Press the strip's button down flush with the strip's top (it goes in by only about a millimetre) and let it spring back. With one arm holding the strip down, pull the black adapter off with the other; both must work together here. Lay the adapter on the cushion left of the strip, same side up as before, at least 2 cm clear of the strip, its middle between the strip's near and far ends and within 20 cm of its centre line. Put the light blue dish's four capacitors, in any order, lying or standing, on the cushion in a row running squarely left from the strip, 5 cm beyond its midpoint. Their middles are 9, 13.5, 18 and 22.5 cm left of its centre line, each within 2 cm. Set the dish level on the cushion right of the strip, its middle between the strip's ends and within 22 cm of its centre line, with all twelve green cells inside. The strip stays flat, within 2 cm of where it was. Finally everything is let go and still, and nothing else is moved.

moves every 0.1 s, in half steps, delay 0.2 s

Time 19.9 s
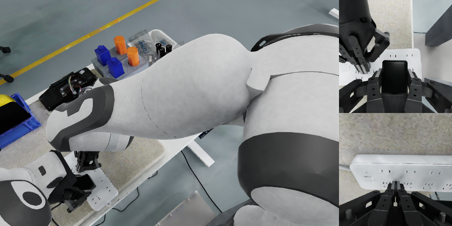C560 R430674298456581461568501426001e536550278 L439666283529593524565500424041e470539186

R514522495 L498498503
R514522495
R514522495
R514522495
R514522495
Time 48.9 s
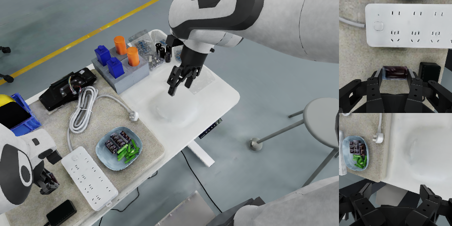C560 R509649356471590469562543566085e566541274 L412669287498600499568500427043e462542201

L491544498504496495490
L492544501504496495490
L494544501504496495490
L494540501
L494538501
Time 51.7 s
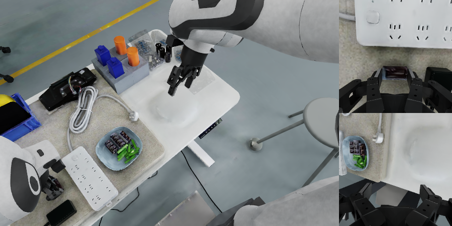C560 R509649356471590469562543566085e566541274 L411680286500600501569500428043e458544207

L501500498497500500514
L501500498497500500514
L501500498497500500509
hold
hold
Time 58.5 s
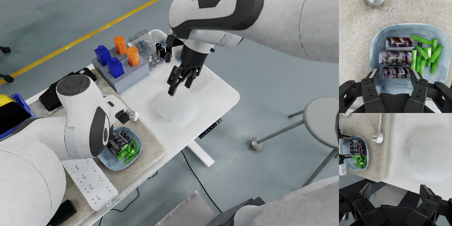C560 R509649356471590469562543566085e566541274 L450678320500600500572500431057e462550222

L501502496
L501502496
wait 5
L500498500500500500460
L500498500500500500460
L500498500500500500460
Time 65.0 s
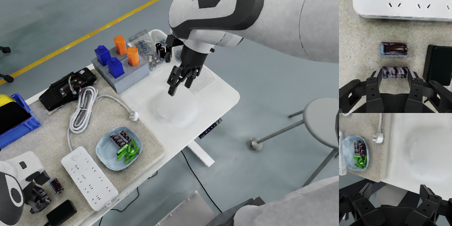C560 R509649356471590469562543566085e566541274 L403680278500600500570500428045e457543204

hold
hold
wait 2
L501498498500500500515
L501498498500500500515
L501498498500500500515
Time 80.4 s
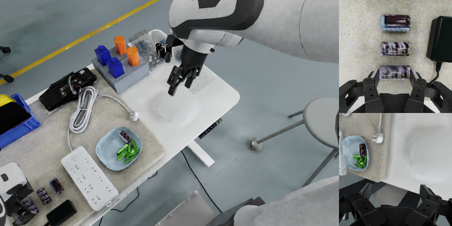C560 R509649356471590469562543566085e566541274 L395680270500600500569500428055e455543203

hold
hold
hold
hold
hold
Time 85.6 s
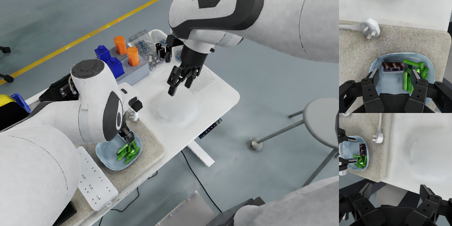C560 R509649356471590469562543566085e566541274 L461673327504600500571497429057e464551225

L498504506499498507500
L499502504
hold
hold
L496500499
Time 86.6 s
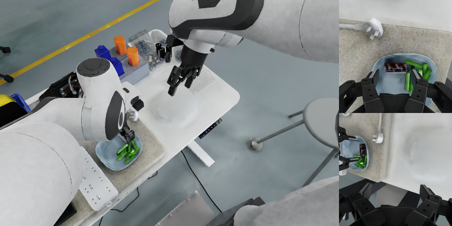C560 R509649356471590469562543566085e566541274 L460674328500600500572500430057e464551226

L501508498500502500500
L501514498
L501520498500504500500
L500518500
L500520503
L499520504
L501520506
L499516507
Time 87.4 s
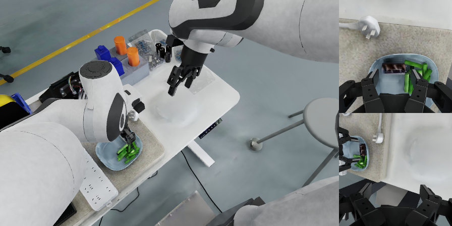C560 R509649356471590469562543566085e566541274 L460676327500600498571499430057e464552227

L499512507
L499506507
L499502507
L499502507
L499502504
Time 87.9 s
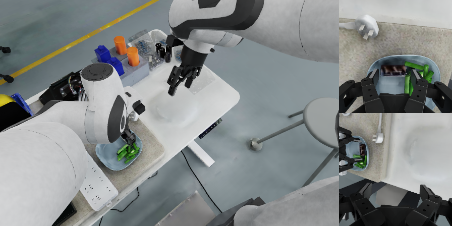C560 R509649356471590469562543566085e566541274 L461678327500600498571499429057e464553228

hold
hold
hold
hold
hold
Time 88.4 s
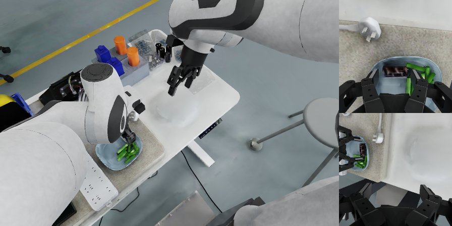C560 R509649356471590469562543566085e566541274 L461678329500600500571500429057e464553228

hold
hold
hold
hold
hold
L500498500500500500460
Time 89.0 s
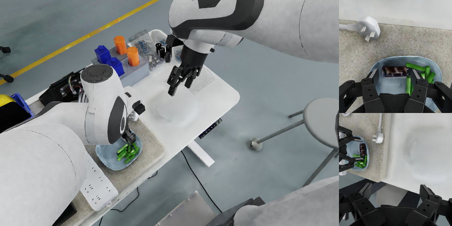C560 R509649356471590469562543566085e566541274 L460679328500600500570500429057e464553228

L500498500500500500460
L500498500500500500460
L500498500500500500460
L500498500500500500460
L500498500500500500460
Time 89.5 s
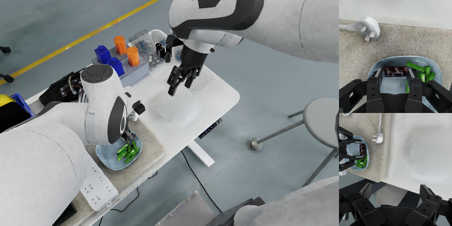C560 R509649356471590469562543566085e566541274 L460679328500600500570500429042e464553228

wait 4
L500484500
L498472499
L497450495
L492432491
L482426478
L470426467
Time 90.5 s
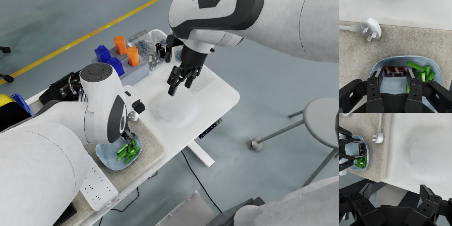C560 R509649356471590469562543566085e566541274 L460677329499600501570501429042e464552227

L454446449
L443468433
L434486418498498493490
L431494413498498493490
L434494415499498494490
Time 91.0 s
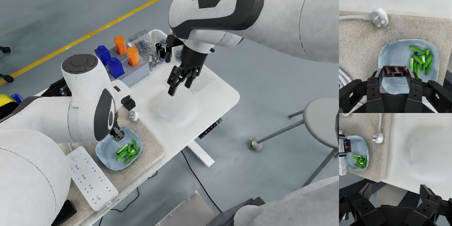C560 R509649356471590469562543566085e566541274 L453667324498600501569502428042e465548220

L436492419
L439490422
L439490422
L460490441
L460492441504498495490
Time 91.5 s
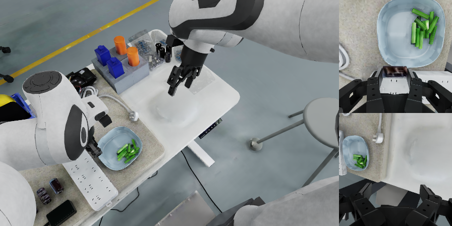C560 R509649356471590469562543566085e566541274 L438667311498600499569500428042e464545212

L456492440
L446494432
L459492445
L454492441
L454492441
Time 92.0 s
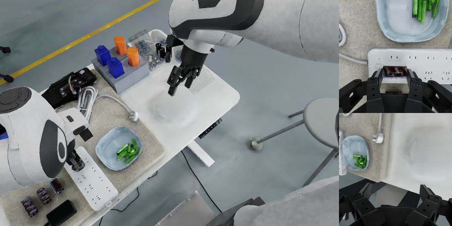C560 R509649356471590469562543566085e566541274 L427667301498600499569500427042e463543207

L448492434
L461492446
L458492444
L454492441
L446492435
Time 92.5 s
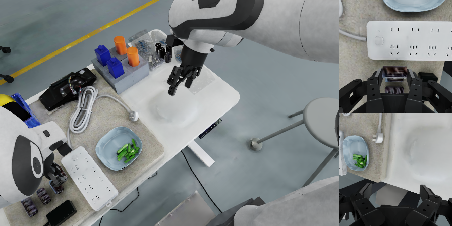C560 R509649356471590469562543566085e566541274 L417667291499600499569500427042e463542202

L459492448
L456492446
L455492444
L447494438
L460494451
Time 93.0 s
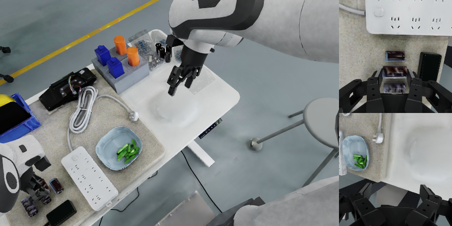C560 R509649356471590469562543566085e566541274 L407667282499600498569500427042e462541199

L458494447
L455492444
L458492450
L455500447
L457506448
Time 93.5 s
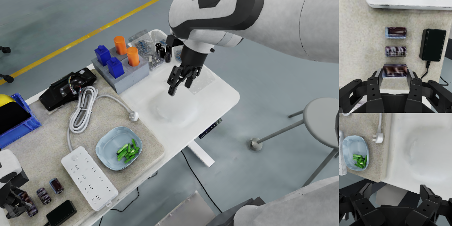C560 R509649356471590469562543566085e566541274 L396667272499600499569499427042e461541197

L468524457
L479538468
L489546481
L496540492
L496540499
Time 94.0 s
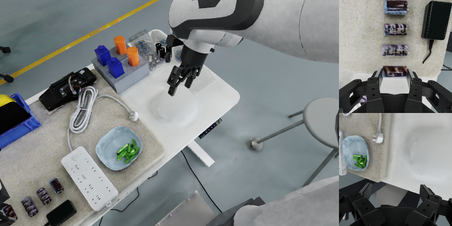C560 R509649356471590469562543566085e566541274 L388669264499600499569500427042e459541196

L496536502
L494534501
L496532499
L496526499
L496524499
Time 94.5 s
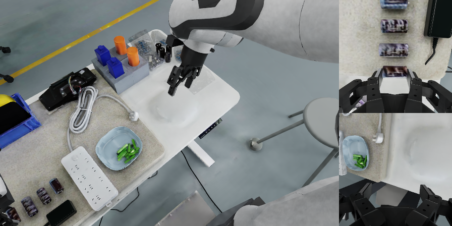C560 R509649356471590469562543566085e566541274 L388674263499600499569500427042e457542198

L497524500
L498526499
L498522499
L498518499
L498514499
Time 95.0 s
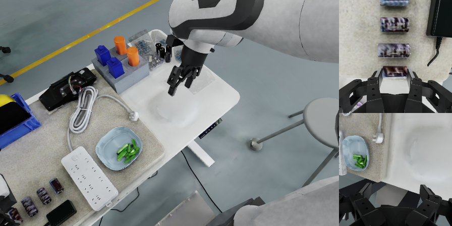C560 R509649356471590469562543566085e566541274 L387678263499600499568500427042e455543200

L497510500
L497508500
L499506502
L502504504
L503502505
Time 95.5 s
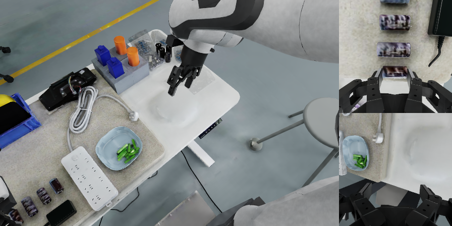C560 R509649356471590469562543566085e566541274 L387679262500600500569500428042e454543201

L502500504
hold
hold
hold
hold
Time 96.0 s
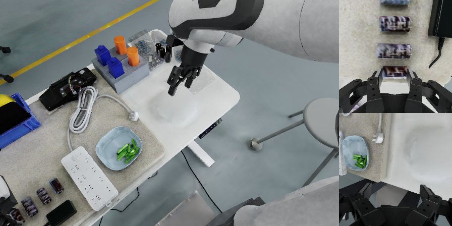C560 R509649356471590469562543566085e566541274 L387680263500600500569500428042e454543201

L499500502500500500514
L499500502500500500514
L499500502500500500514
L499500502500500500510
hold
hold
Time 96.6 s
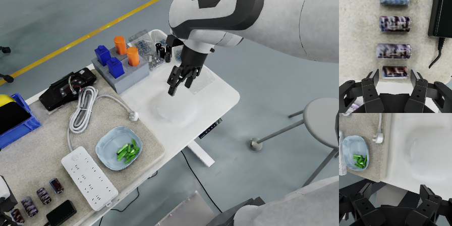C560 R509649356471590469562543566085e566541274 L387680263500600500569500428056e454543201

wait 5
L501482498
L501462498
L499434492498500499528
L501406483498500499528
L500384462498500499527
L499370443499500502515
L495372428
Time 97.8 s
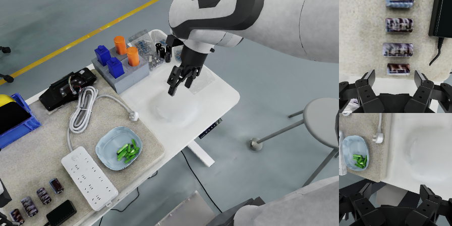C560 R509649356471590469562543566085e566541274 L386674264501600501570500428075e456542199

L496380421
L498400428
L501418434
L504448452496504502500
L506470464496504502500
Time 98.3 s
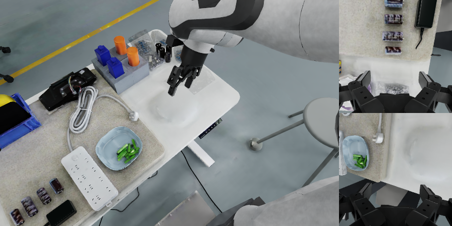C560 R509649356471590469562543566085e566541274 L384654256501600502570500429085e465540187

L507486472495504503500
L507492475493502502500
L507494475493502502500
L508494476493502502500
L508492481
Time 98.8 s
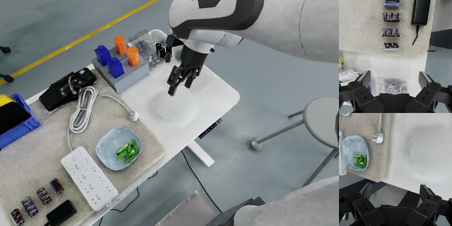C560 R509649356471590469562543566085e566541274 L383650254501600502570501428085e468539183

L507492485
L507492491
L507496495
L506500499
L506502502
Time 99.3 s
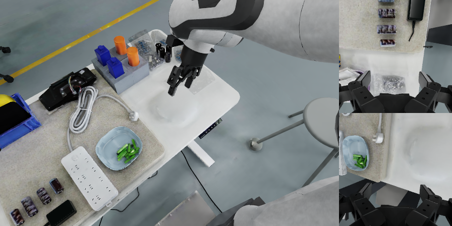C560 R509649356471590469562543566085e566541274 L383649251500600500569500427085e469539182

L502504504
L501502506
L498502506
L498502506
L496502505
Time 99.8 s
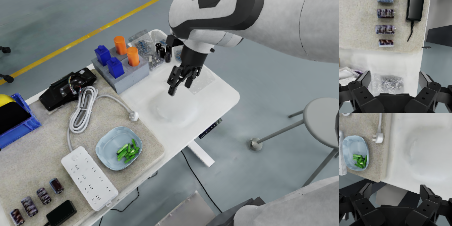C560 R509649356471590469562543566085e566541274 L384649250500600500569499428085e470539181

L495502503
L496502502
L496502502
L496502502
L496502502
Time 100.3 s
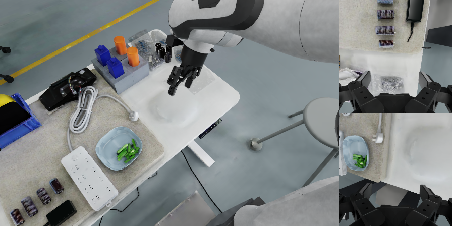C560 R509649356471590469562543566085e566541274 L385649251500600500569499428085e470539181

L496502502
L496502502
L498502503
hold
hold
